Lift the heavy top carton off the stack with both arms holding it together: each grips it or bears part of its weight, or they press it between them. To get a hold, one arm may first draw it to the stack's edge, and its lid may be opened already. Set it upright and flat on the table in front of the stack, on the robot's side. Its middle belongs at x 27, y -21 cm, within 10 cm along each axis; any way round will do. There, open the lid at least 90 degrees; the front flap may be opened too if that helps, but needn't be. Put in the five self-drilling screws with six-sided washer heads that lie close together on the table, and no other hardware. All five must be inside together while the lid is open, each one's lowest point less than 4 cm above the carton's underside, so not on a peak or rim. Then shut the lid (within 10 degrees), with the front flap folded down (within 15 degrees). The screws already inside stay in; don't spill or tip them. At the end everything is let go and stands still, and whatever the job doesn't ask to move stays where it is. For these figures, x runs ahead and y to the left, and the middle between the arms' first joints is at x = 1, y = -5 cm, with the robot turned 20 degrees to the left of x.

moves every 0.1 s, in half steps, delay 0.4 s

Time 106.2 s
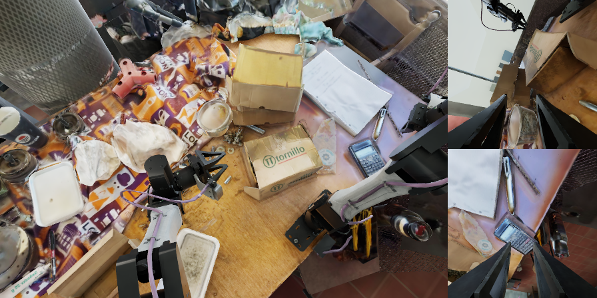C570 R634669324504600503587498450034 L499664303586513550513589455045

L503496497499506496500
hold
hold
hold
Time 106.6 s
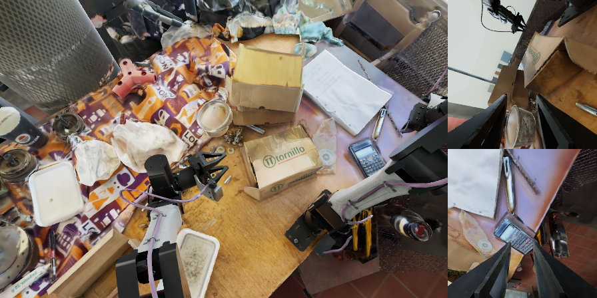C570 R634669324504600503587498450034 L499664303587512548513588454045

L499504503
L499506503
L499506503
L498508501
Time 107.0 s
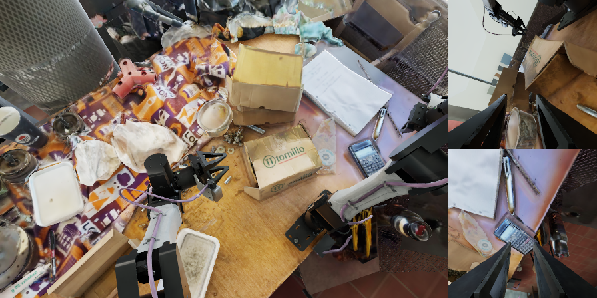C570 R634669324504600503587498450034 L499663302588511546513588454045

L500508500
L498508501
L500508500
L500508500
L500506500
L500506500
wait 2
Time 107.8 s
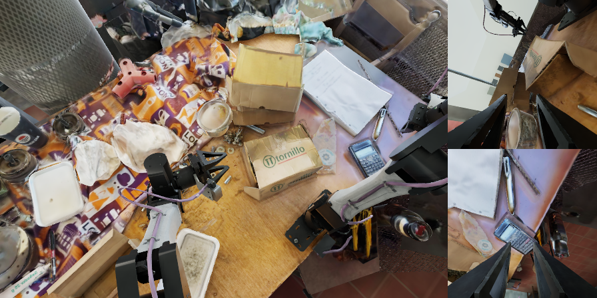C570 R634669324504600503587498450034 L499663302588511546513588454045

hold
hold
hold
hold
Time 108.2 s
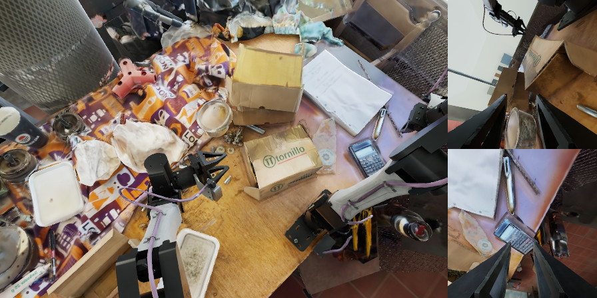C570 R634669324504600503587498450034 L499664302588511546513587453045

done
